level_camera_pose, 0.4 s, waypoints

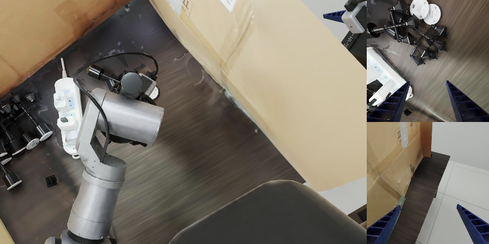R 267 779 371, -66 56 50, 59 -1 81, 103. L -140 927 212, -12 97 20, 85 20 -49, 68. Camera 1013, 0 97 23, 100 0 0
R567695343434556550559499581103 L465732303488597520585520451068

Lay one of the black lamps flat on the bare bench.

L465727318479596518554527421050
